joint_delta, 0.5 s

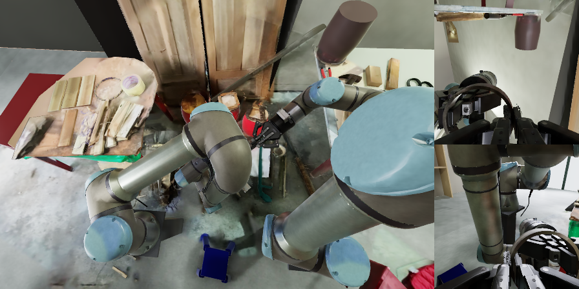R joints 78 -72 113 -69 -54 18, 336 -94 669, -57 73 -37, 79 62 0, 7. L joints 28 -19 124 -308 -81 4, 392 -37 665, 57 -73 38, 79 62 0, 7. Camera 79 0 1292, 38 6 -92, 7 -100 -4

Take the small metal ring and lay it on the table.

R500501500499500500493 L497500500499500500538
